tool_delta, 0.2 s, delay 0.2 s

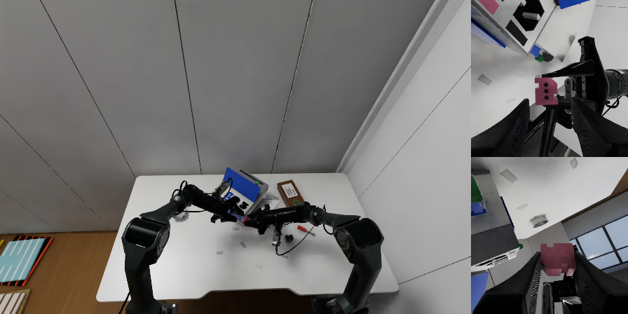R 69 832 397, -88 46 8, -29 -39 -87, 34. L 27 806 405, 81 58 -7, 58 -80 17, 43. Camera 985, 1 74 67, 100 -2 0

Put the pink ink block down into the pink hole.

R500500500500500500489 L501498514500500500501
